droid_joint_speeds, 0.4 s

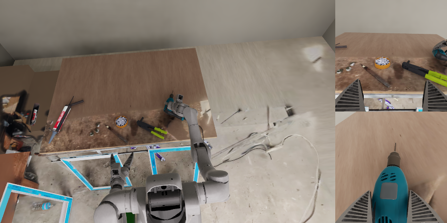R joints -13 3 -2 -63 47 -52 -31, 773 -93 54, 65 20 -74, -20 -89 -42, 71. L joints 126 -16 -6 -163 5 18 -19, 335 252 189, 92 -2 -39, -2 -100 1, 119. Camera -148 -10 1418, 53 -4 -85, -10 -100 -2

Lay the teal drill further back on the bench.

[0.00, 0.00, 0.00, 0.00, 0.00, 0.00, 0.00, 0.75, 0.00, 0.00, 0.00, 0.00, 0.00, 0.00, 0.00, 0.01]
